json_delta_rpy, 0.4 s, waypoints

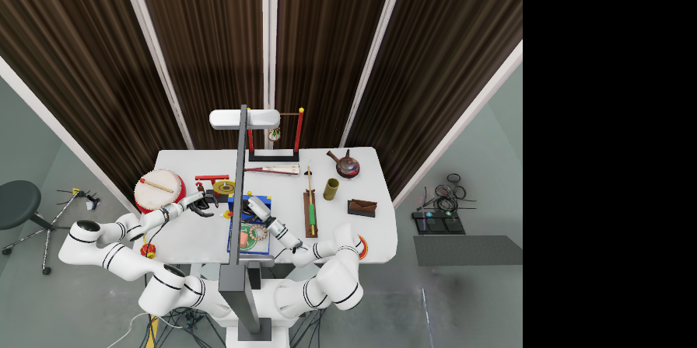R 318 96 253, -31 95 1, 81 26 52, 16, tips -8 97 112, -26 113 143, -23 74 84, -38 78 71, -54 82 61. L 338 174 237, -31 -90 -31, 95 -25 -20, 34, tips -5 93 118, 11 121 149, 15 79 82, 32 81 74, 49 84 68. Camera -158 -37 1309, 53 2 -85, 1 -100 -2

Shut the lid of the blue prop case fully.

{"right": {"position": {"x": 6.3, "y": -56.6, "z": 12.8}, "rotation": {"roll": -9.1, "pitch": 1.9, "yaw": -0.7}, "grip": 0.00, "thumb": {"thumb_x": 0.0, "thumb_y": 0.0, "thumb_z": 0.1}, "index": {"index_x": 0.0, "index_y": -0.1, "index_z": 0.0}}, "left": {"position": {"x": 24.6, "y": -7.2, "z": 17.2}, "rotation": {"roll": -2.6, "pitch": -9.0, "yaw": 6.5}, "grip": 0.70, "thumb": {"thumb_x": 1.3, "thumb_y": -5.6, "thumb_z": 8.9}, "index": {"index_x": -0.6, "index_y": 13.2, "index_z": 2.1}}}
